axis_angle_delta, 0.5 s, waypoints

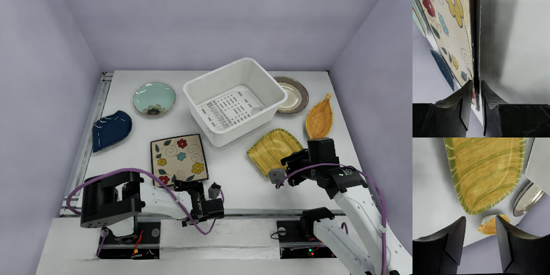R 220 -275 112, 50 24 -83, 75 36 56, 41. L 170 147 26, 79 15 -59, -58 -9 -81, 12. Camera -115 46 863, 50 -1 -87, -1 -100 0

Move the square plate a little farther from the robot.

right rotation: -0.83 -0.54 0.13 0.1; gripper: 4.0
left position: 5.5 0.6 8.7; rotation: 0.32 -0.88 0.36 20.1; gripper: 0.0
